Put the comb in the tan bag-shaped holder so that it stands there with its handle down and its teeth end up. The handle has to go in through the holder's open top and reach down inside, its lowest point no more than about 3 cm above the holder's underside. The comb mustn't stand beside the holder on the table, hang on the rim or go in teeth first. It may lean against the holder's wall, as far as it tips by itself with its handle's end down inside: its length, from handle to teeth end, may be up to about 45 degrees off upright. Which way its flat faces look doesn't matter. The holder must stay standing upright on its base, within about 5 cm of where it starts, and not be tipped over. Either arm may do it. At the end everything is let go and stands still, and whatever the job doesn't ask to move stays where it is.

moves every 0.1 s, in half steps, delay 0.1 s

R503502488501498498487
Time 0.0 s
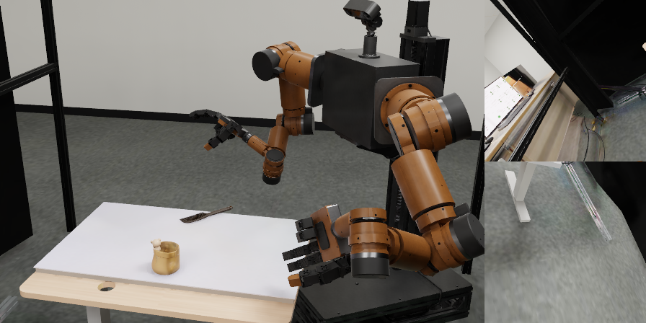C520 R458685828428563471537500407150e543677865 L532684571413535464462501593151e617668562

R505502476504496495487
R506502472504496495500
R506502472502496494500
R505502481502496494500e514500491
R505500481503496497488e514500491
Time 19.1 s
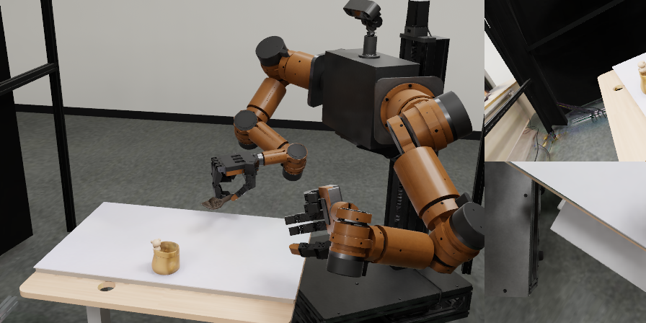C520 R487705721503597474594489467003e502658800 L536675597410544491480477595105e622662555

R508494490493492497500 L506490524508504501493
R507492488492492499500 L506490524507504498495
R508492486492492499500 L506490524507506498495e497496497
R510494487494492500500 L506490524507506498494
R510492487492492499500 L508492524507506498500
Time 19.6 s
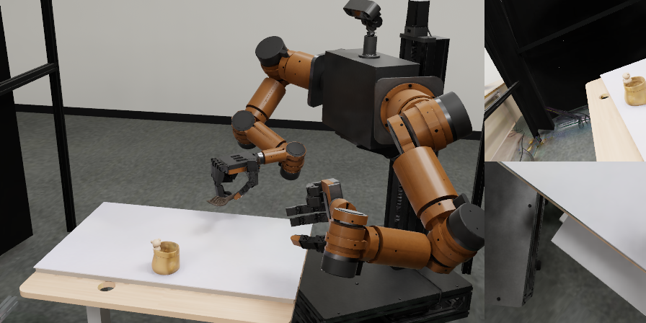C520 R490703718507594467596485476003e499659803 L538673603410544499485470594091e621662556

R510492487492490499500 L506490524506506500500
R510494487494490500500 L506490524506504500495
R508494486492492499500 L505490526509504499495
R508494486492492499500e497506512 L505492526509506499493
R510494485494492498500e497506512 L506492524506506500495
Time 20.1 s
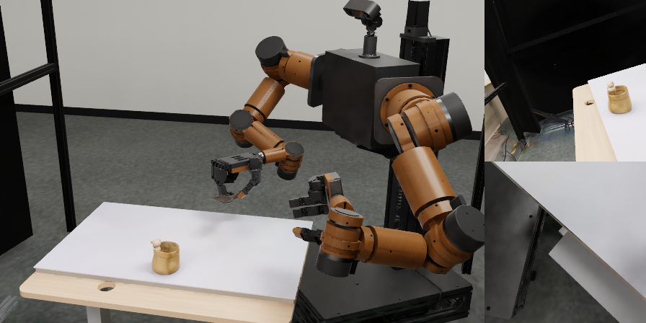C520 R493701714511591461597482486003e497659805 L540670610411545507489464593082e620664557

R510494485493492497500 L506490524506506500500
R510494487492492499500 L504490523507506498500
R510496487494492500500 L503492525507504498495
R511496483492492499500 L502492527507504498495
R511494483492492499500 L502492527507506498493
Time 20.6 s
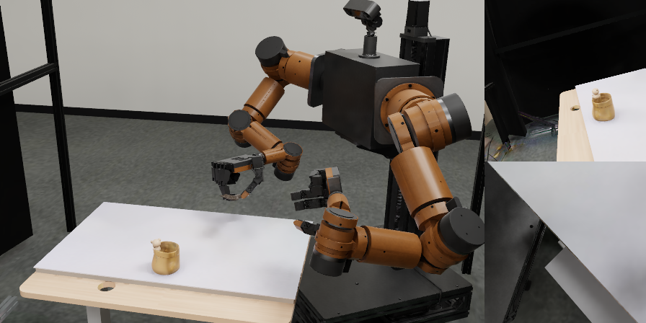C520 R496699709516588455598480495003e496660807 L541668617412545515493458590076e619665559

R511494483494492500500 L501492526508506501495
R511494483492490499500 L501492524508504501500
R510496485492490499500 L503492525507504498500
R510496485494492500500 L501494526507506498495
R512496481492492499500 L499494525506506500495
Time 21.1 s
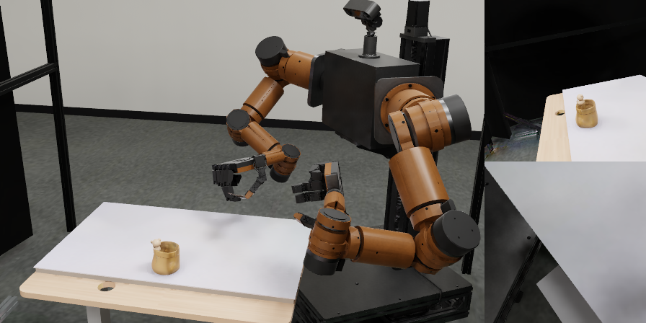C520 R499698704522584450597478506003e494659807 L541666624413544522498451587068e616667562

R512496481492492499500 L498494527506504500493
R511496483494492500500 L496494526506504500495
R512496481492492499500 L498494527507506498500
R512496481492492499500 L499496525507504498500
R514496482494492500500 L495496524506504500500
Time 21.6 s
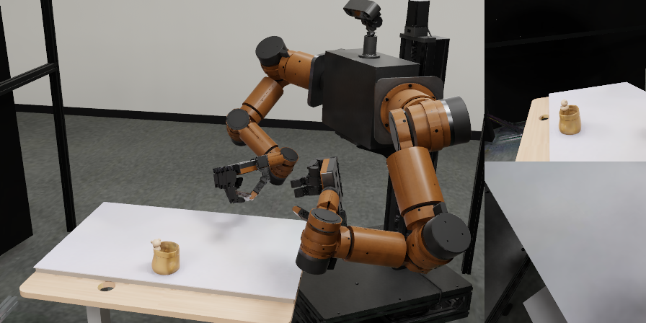C520 R503696699527579445596478515003e494658807 L541665631414543529501446584060e613668565

R514496480494492500500 L494496526506504500500e480512522
R514496480492490499500 L494496528504504500500e482512525
R512496479492490499500 L494496528506504500500
R512498479494492500500 L494496526506504500500
R514498480494492500500 L494498526505504498500
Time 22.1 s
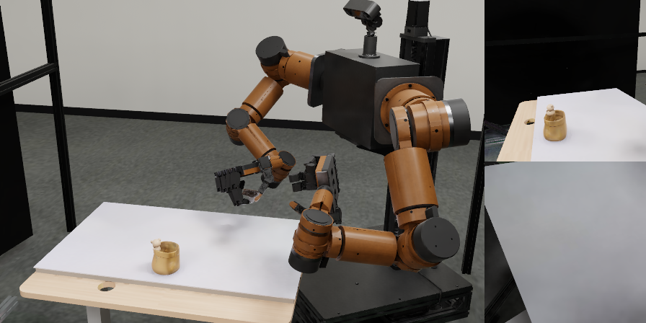C520 R507695693533575442594478525003e494658806 L539664638416541535505441581060e609671570

R514498480492492499500 L492498525507504498500
R512498479492492499500 L491498522506504500500
R512498481494494500500 L492498520504504500500
R511498483496494499500e508506501 L495498519
R510498485496494499500e507506503 L495500519502502501500
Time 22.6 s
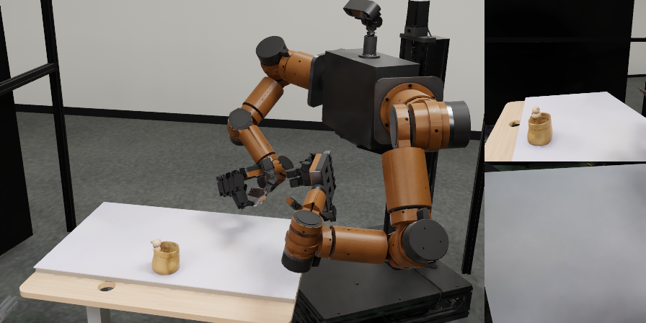C520 R511695687538570440592479534003e496657804 L537663645417540540507437578060e605672574

R507498488494496500500 L493500517504504500500
R509500488496494500500 L495498513
R509500488498496499500 L495498513502502501500
R506498490496498499500 L497500512502502501500
R506498491496496500500 L498500510503502499500
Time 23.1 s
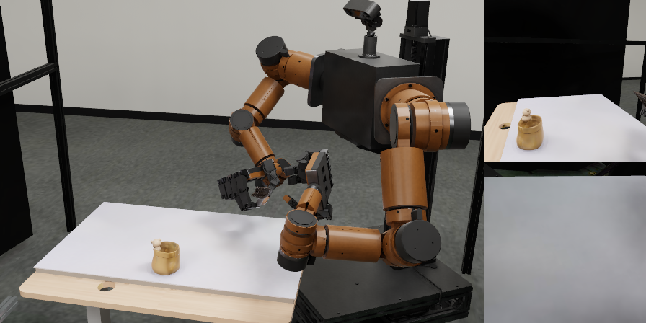C520 R513694684542567439590479539003e497658803 L536663649418539543509435576060e602672577

R506500491 L496500509
R506500491498498499500 L496500509
R505500493496496499500 L497500507502502501500
R504500495 L498498506
R504500495 L498498506
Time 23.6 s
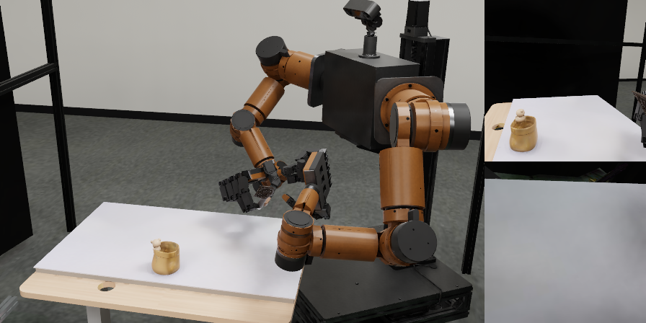C520 R515694682544565438589480542003e498658802 L535663651419538545510434574060e601673579

R504500495498498499500 L498500506503500499500
R502500494 L498500506
R501500496 L499500504
R503498497498498499500 L499500504
R503500497 L499500504
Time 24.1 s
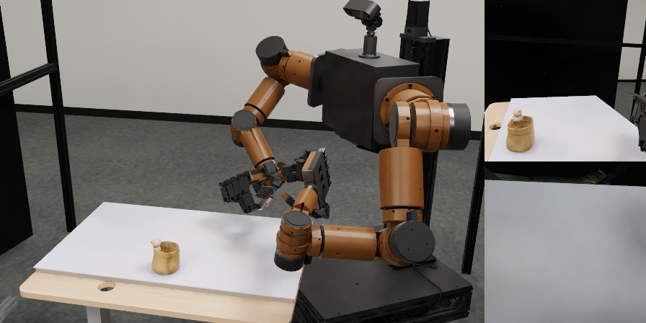C520 R515694681545564438588480543003e499658801 L535663652419538545509433574060e600673580

R501500496 L499500504502502501500
R502500494499498502500 L499500504
R501500496 L499500504e498496493
R503500497498498499500e506508507 L499500504e498496493
R504500495e507508505 L499500504
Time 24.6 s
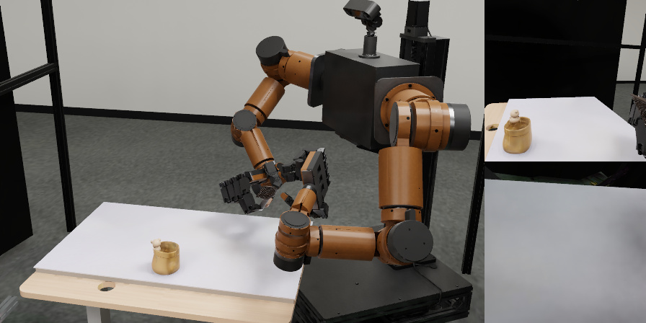C520 R516694679546564438587481545003e500658801 L534663653420538546510432573060e600672580

R501500496 L498500506
R503498497 L499500504
hold
hold
hold
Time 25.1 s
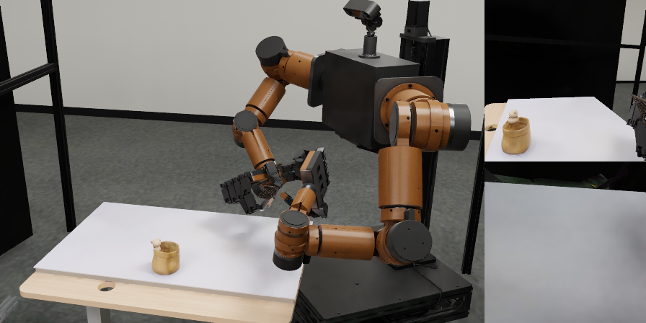C520 R517694679546563438587481545003e501659801 L534663654420538546510432573060e599672580

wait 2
L491506507503498499495
L482510512504496500495
L482510512503494499500
L488508508
L491508507503498499495
L487508510503498499495
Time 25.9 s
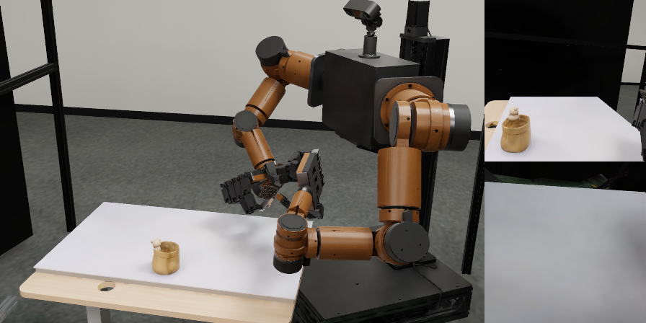C520 R517694679546563438587481545003e501659801 L530665657418537544507431572053e599673583

L487508510
L488506508501498498500
L489506506501496498500
L491506505
L493506506
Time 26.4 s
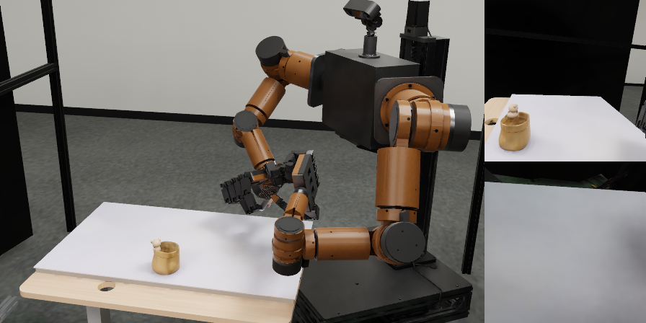C520 R517694679546563438587481545003e501659801 L527667659418538542505430571050e598674585

L493504506502498501500
L494502504
L495504502501500498495
L494504504500500500495
L496502505
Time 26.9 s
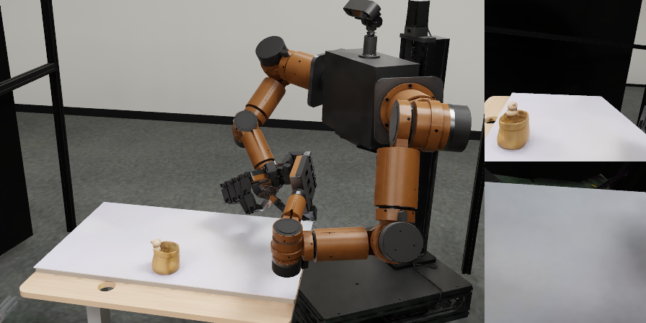C520 R517694679546563438587481545003e501659801 L525669660417537542504429571045e597674587

L497502503
L495502502
L495502502
L497502503
L497502503
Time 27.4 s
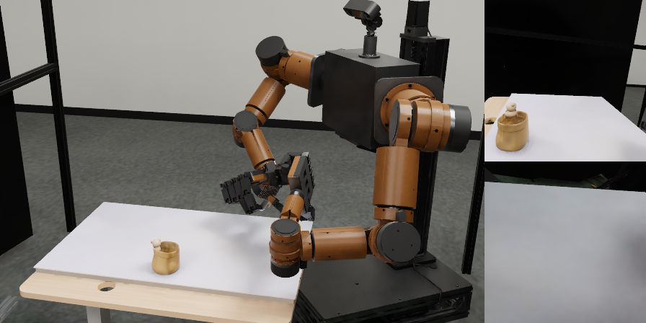C520 R517694679546563438587481545003e501659801 L524669661417537542504429571045e596674587

L497502501
L497502501
L497502503
L497502503
L499500502500500500495
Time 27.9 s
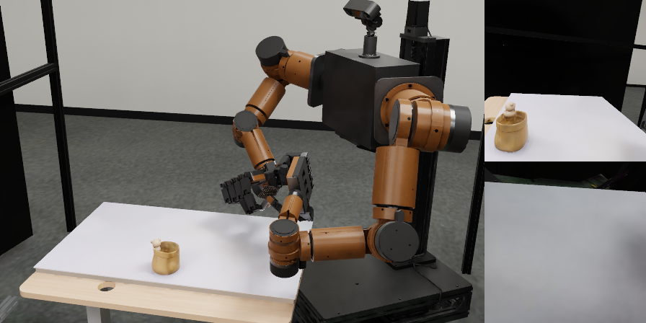C520 R517694679546563438587481545003e501659801 L523670662417537542504429571045e596674588

L501498503500500500495
L500496504500500500493
L500496504500500500495
L499498502500500500493
L500500500500500500493
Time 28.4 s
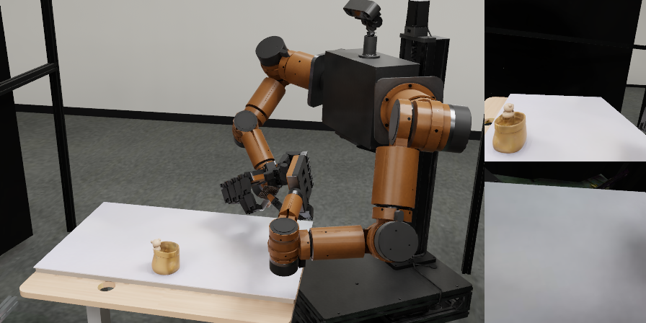C520 R517694679546563438587481545003e501659801 L523669662417537542504429571030e595674588

L500500500500500500493
L500500500500500500493
L500500500500500500493
L500500500500500500493
L500500500500500500495
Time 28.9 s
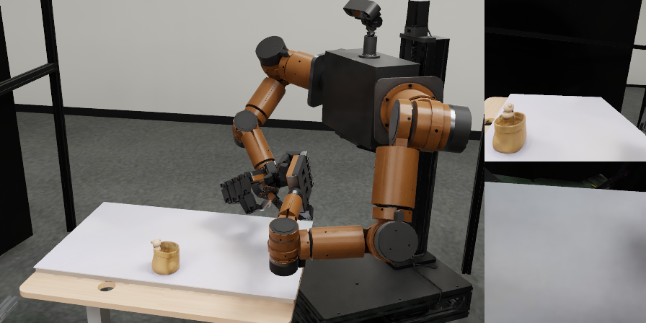C520 R517694679546563438587481545003e501659801 L523669662417537542504429571013e595674588

L500500500500500500495
L500500500500500500496
hold
hold
hold
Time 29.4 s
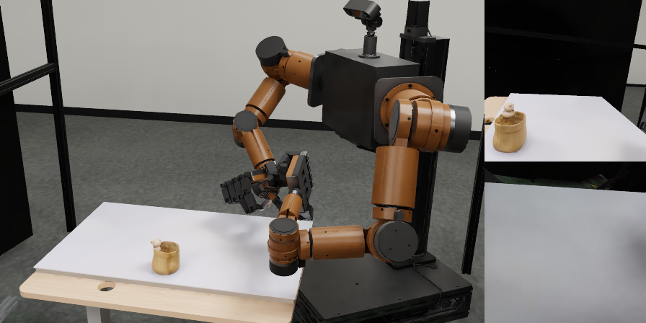C520 R517694679546563438587481546003e501659801 L523669662417538542504429571000e595674588

hold
L500500500500500500507
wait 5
R498502499498498499527
R498502499498498499527
R499500502502500501509
hold
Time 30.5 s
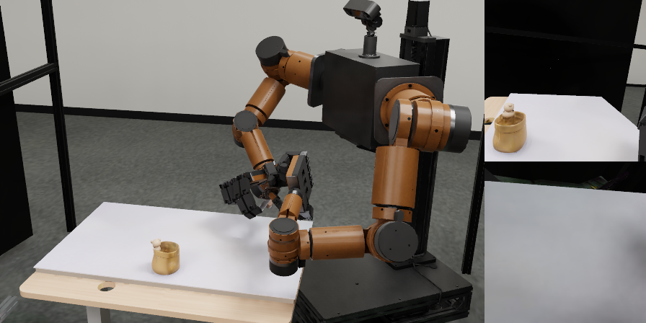C520 R517694679547563438587481546030e501659801 L523669662417537542504429571000e595674588

hold
hold
hold
R500500500500500500524
R500500500500500500524
R500500500500500500506
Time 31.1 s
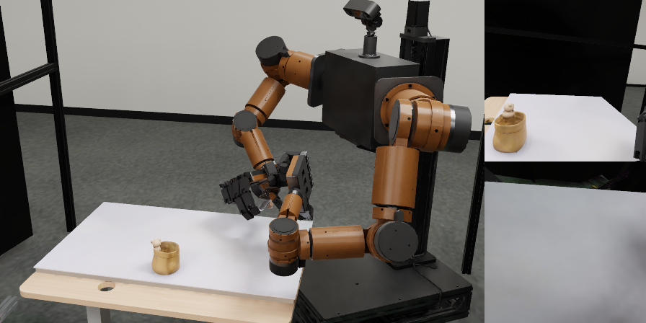C520 R517694679547563438587481546054e500658801 L523669662417537542504429571000e595674588

hold
hold
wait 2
R495494507500500500514
R488486515500500500514
R489486513
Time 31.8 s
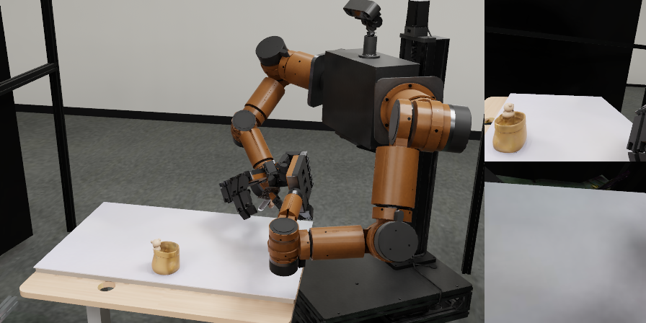C520 R516693680547563438587481546066e499658802 L523669662417537542504429571000e596674588

R490486513 L501496496498498499500
R489486517 L504490495498494499500
R488486519 L505490493498494499500
R488484519 L505492493497494497500
R490488515 L502492494498494499500
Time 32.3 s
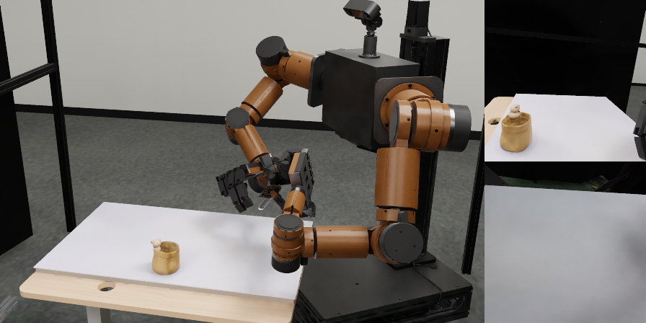C520 R513689684547563438587481546067e493657806 L524667661416539538500431572000e598675587

R491492518e489506522 L498490493498494499500
R493492523e490508526 L495490490497492497500
R492492525 L494490487496492499500
R492492525 L494488487496492499500
R492494525 L494488489496490499500
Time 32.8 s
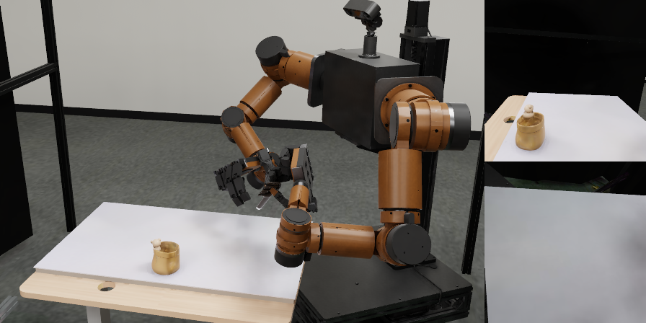C520 R511686690547563438587481546066e488657812 L523664659414541531494433574000e601675586

R494494521 L495490490496492499500
R496496522 L490492487496494499500
R498498523 L482492485496492499500
R498498523 L481492484495490496500
R497498525 L481492484495490496500
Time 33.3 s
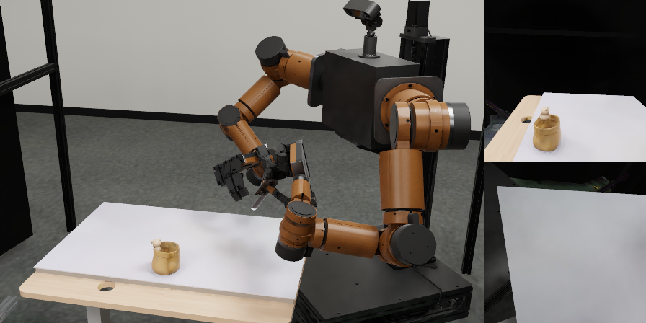C520 R510685696547563438587481546066e485657817 L520662655413544522486436575000e602675584

R497498525 L481490484496490499500
R498498523 L481492484496490499500
R497498518 L485494488496494499500
R498500516 L483496489498494499500
R499500519 L477496487498492499500e491500507
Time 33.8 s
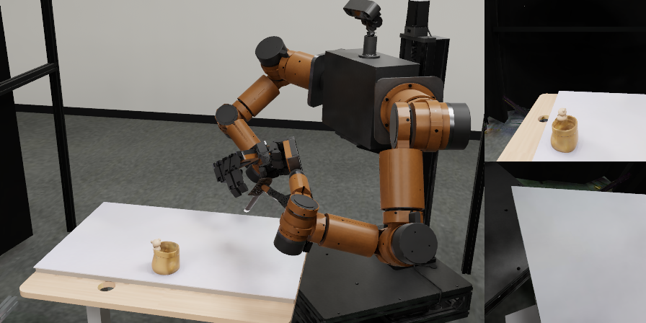C520 R509684702547563438587481546066e483657821 L515660651413547514479439576000e601674582

R498498521 L478496485496492499500
R498498523 L478494485496492499500
R498500521 L477496487496494499500
R498500521 L477496487496494499500
R498500521 L478496485496492499500
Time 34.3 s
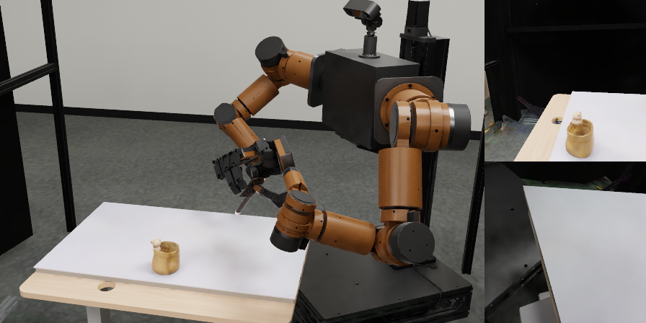C520 R509683708547563438587481546066e481657826 L508659648413549506472441576000e598673582

R499500514e502506518 L485498490
R497500512e502506516 L484498492498496499500
R497500512 L477498489497494497500
R499500513 L475498486496494499500e484498507
R499500513 L477498487498494499500e487500510
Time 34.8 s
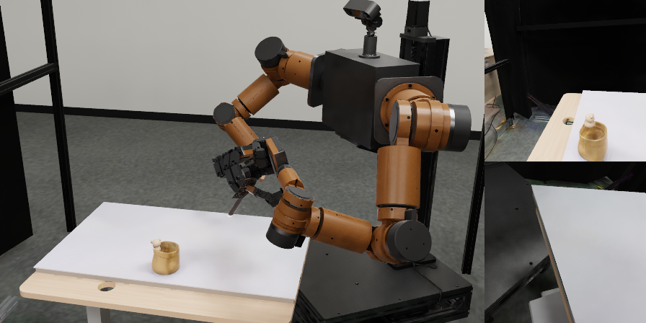C520 R508683712547563438587481546066e480658830 L503658644414550499467444576000e595672581

R499500513 L477496489499492497500
R499498513 L475498488496492499500
R499500513 L475498486496494499500
R499500508 L484498492
L484500492498496499500
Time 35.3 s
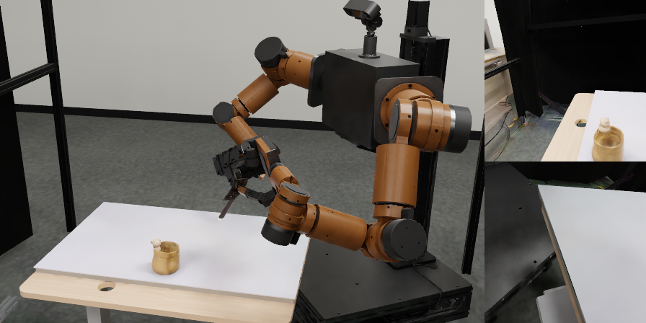C520 R508683715547563438587481546066e479658832 L496657641415552493461446575000e591671582

L477500489498492499500
L475500488498492499500
L477500489496494499500
L477500489496494499500
L477498489498494499500
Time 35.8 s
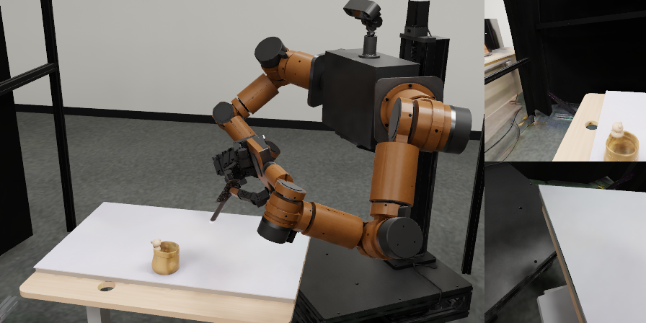C520 R508683715547563438587481546066e479658833 L490658638416552486456449574000e589669582

L477498489498494499500
L481500493
L481500493499496497500
L478502489497492497500
L476500491496492499500
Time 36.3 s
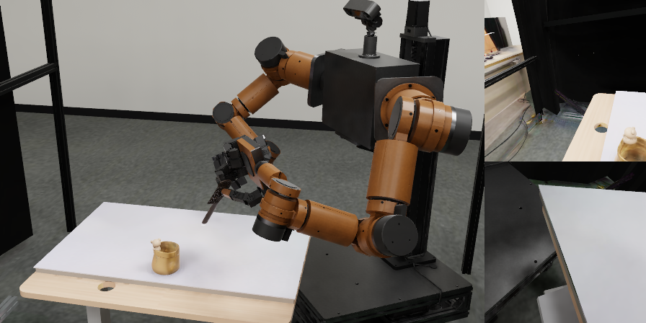C520 R508683715547563438587481546066e479658833 L484658635418553481451451572000e585667582

L476500491496494499500
L476500491496494499500
L474500490496494499500
L474500490498494499500
L483500493498494499500
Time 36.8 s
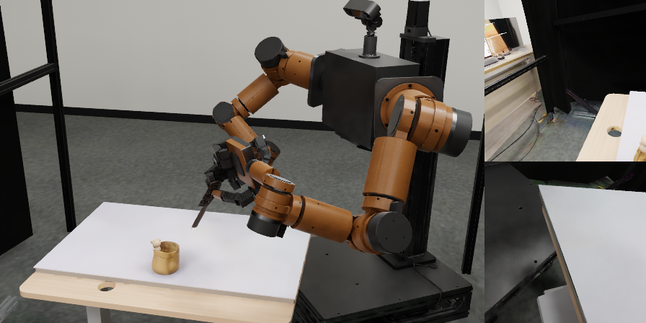C520 R508683715547563438587481546066e479658833 L477658632420554474446454570000e582665582

L483502493497494497500
L478502491497492497500
L477500493496492499500
L479502494498494499500
L481502493498494499500
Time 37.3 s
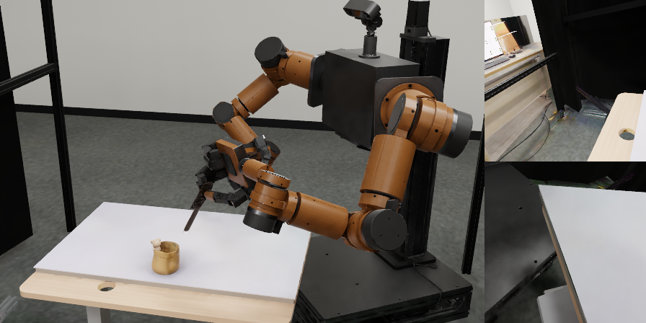C520 R508683715547563438587481546066e479658833 L472658630423554467440457568000e579663582

L483502493496494499500
L484500496
L486500497498496499500
L489500496498494499500e493500512
L489500496
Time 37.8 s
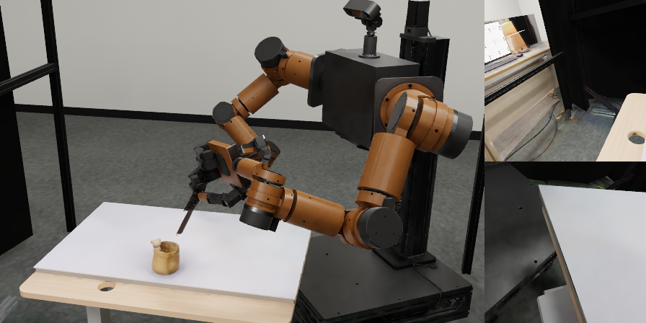C520 R508683715547563438587481546066e479658833 L467659629425554462437459566000e577662583

L492500499501498498500
L494500500
L493502497498498499500
L493502495
L493500497500498500500
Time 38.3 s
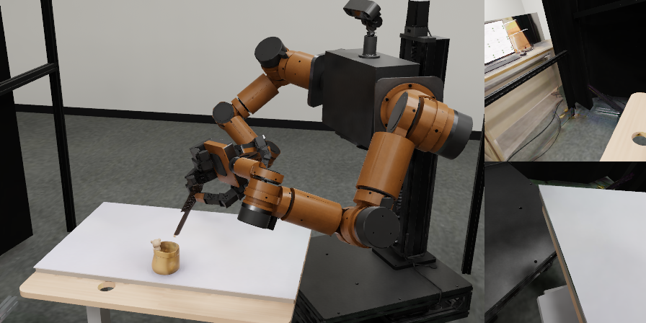C520 R508683715547563438587481546066e479658833 L465659628427555460435460565000e576662585

L493502497
L494502498498498499500
L496500499
L496500499
L494502498
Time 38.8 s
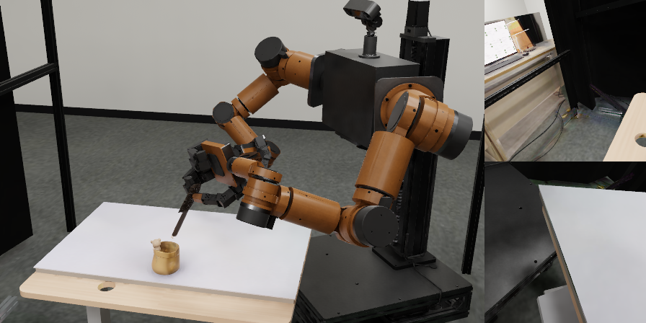C520 R508683715547563438587481546066e479658833 L464659627427555458434461564000e575661585

L494500498500498500500
L496500499
L496502499
L496502499498498499500
L496500499
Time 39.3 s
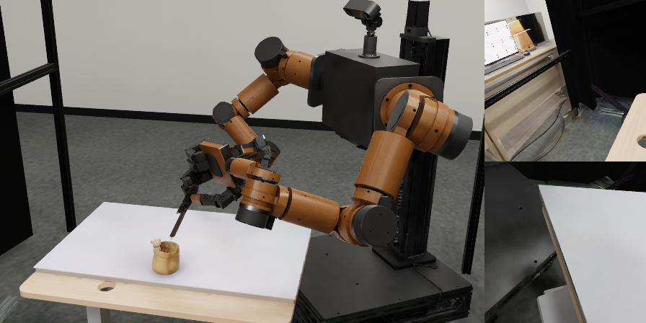C520 R508683715547563438587481546066e479658833 L462660627428555457433461563000e574661585

L496500499
L496502499
L496500499500498500500
L496500499
hold
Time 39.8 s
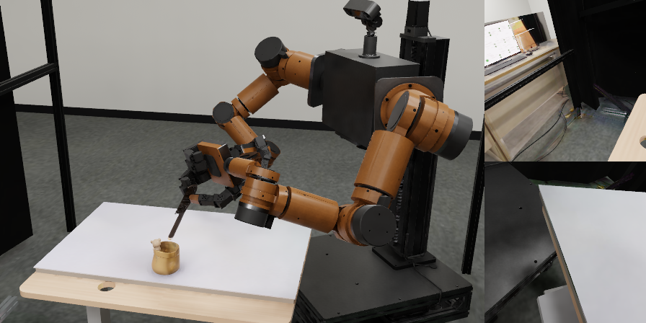C520 R508683715547563438587481546066e479658833 L461660626429555456432462563000e574661586

hold
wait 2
L500512500
L501524503
L500528504
L499516502
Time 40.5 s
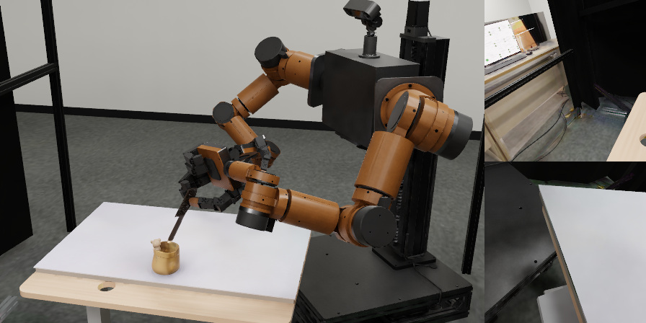C520 R508683715547563438587481546066e479658833 L461663627428554456432461563000e575662587

L499516502
L497524503
L496528505
L496526505
L497518503
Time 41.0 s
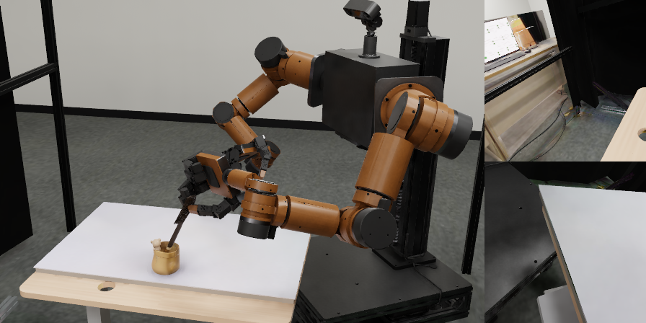C520 R508683715547563438587481546066e479658833 L460669627428554456432461563000e576663589

L497518503
L495520502
L495518502
L495516502
L495516502
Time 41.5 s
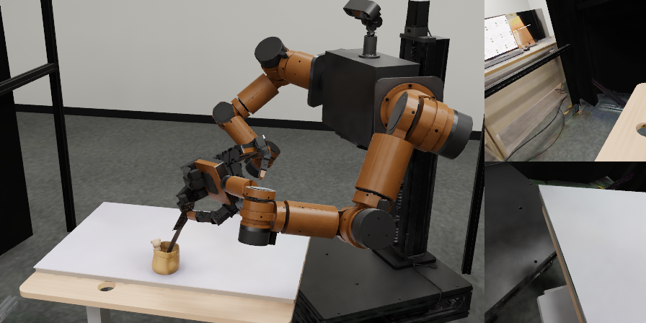C520 R508683715547563438587481546066e479658833 L459674628429554456432462563000e576664590

L497514501
L497512501
L497508501
L499506502
L497508501
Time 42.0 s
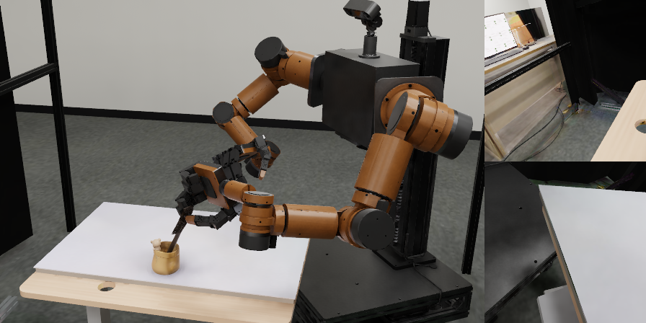C520 R508683715547563438587481546066e479658833 L458677628429554456432462563000e576665592

L497508501
L497506501
L497506501
L497506501
L497506501
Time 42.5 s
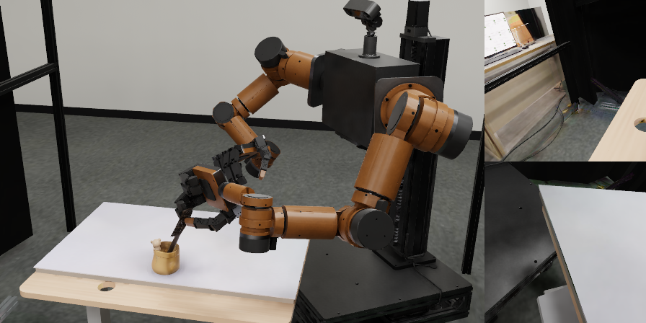C520 R508683715547563438587481546066e479658833 L457679629429555456432462563000e576665592

L497506501
L497504501
L499504502
hold
L500504500
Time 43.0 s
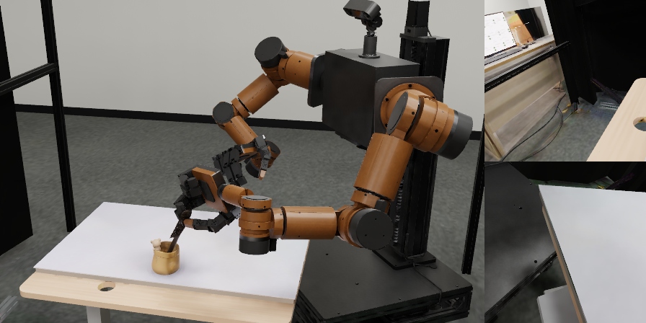C520 R508683715547563438587481546066e479658833 L457680629429554456432461563000e576665593

L498504499
L498504499
L497504501
L499504502
L499504502
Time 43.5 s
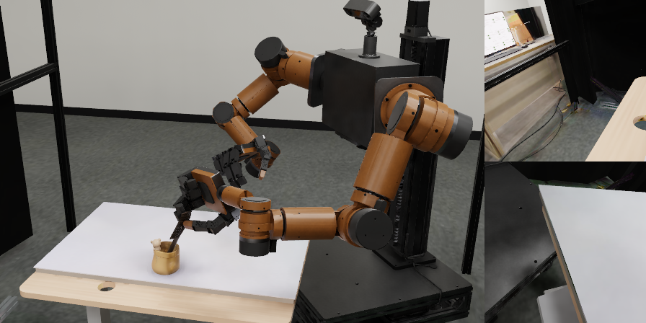C520 R508683715547563438587481546066e479658833 L456681629429555456432462563000e576665593

L498504499
L498504499
hold
hold
hold
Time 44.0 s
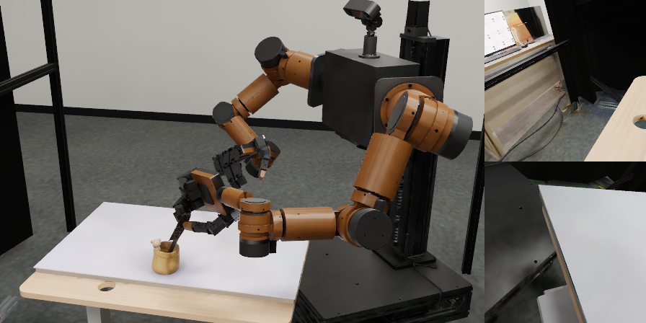C520 R508683715547563438587481546066e479658833 L456682629429555456432462563000e576665594

hold
L500500500500500500515
L500500500500500500515
L500500500500500500505
hold
hold
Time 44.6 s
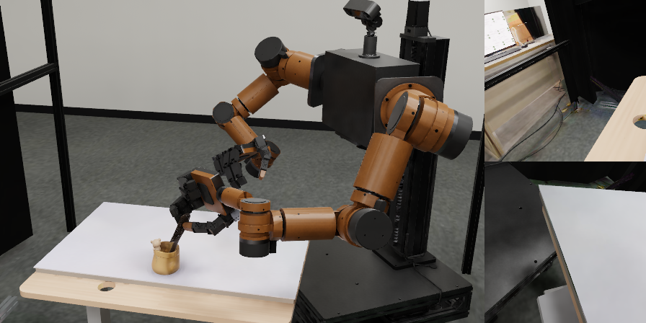C520 R508683715547563438587481546066e479658833 L456682629429555456432462563016e576665594

hold
hold
L500500500500500500515
L500500500500500500515
hold
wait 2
